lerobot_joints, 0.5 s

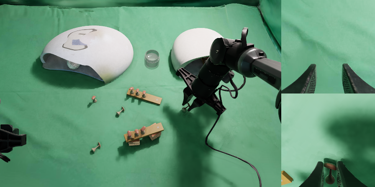R joints 13 116 -74 19 55 50, 341 -155 28, -9 26 -96, -76 -64 -11, 15. L joints -16 52 -36 13 51 -18, 209 282 153, 50 0 -86, -2 -100 0, 30. Camera -1 -13 681, 50 0 -86, -1 -100 0
{"right_j1.pos": 13.2, "right_j2.pos": 115.6, "right_j3.pos": -74.0, "right_j4.pos": 18.6, "right_j5.pos": 55.0, "right_j6.pos": 49.7, "right_grip.pos": 15, "left_j1.pos": -15.8, "left_j2.pos": 51.8, "left_j3.pos": -35.7, "left_j4.pos": 13.4, "left_j5.pos": 50.5, "left_j6.pos": -17.8, "left_grip.pos": 30}

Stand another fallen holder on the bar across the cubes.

{"right_j1.pos": 17.7, "right_j2.pos": 99.4, "right_j3.pos": -49.0, "right_j4.pos": 36.1, "right_j5.pos": 24.4, "right_j6.pos": 28.2, "right_grip.pos": 11, "left_j1.pos": -15.8, "left_j2.pos": 51.8, "left_j3.pos": -35.7, "left_j4.pos": 13.4, "left_j5.pos": 50.5, "left_j6.pos": -17.8, "left_grip.pos": 30}
